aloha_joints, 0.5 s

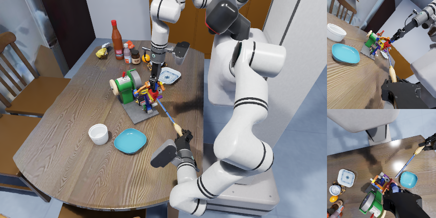R joints 110 102 -126 -61 -97 -102 91, 305 44 255, 15 -9 -99, 18 98 -6, 26. L joints -7 -62 154 60 6 81 -79, 169 219 157, 13 -93 -34, -63 -35 69, 21. Camera 158 725 807, 11 -70 -71, -99 -15 -1
[-0.118, -1.082, 2.684, 1.055, 0.105, 1.411, -1.376, 0.33, 1.921, 1.775, -2.204, -1.064, -1.693, -1.774, 1.594, 0.41]

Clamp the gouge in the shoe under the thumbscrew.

[-0.130, -1.084, 2.683, 1.079, 0.103, 1.380, -1.389, 0.00, 1.921, 1.775, -2.204, -1.064, -1.693, -1.774, 1.594, 0.30]
